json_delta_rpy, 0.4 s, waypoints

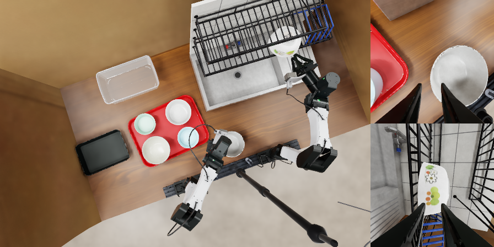R 428 -393 302, 97 15 -18, 19 -2 98, 27. L 172 36 108, 25 -34 -91, -56 -81 16, 31. Camera 267 185 1306, 5 -1 -100, -34 -94 -1

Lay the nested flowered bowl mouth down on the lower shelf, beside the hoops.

{"right": {"position": {"x": 49.1, "y": 1.0, "z": -6.9}, "rotation": {"roll": 0.0, "pitch": 0.2, "yaw": -0.2}, "grip": 0.29}, "left": {"position": {"x": 4.4, "y": -12.5, "z": -49.9}, "rotation": {"roll": 0.1, "pitch": -0.2, "yaw": -0.1}}}
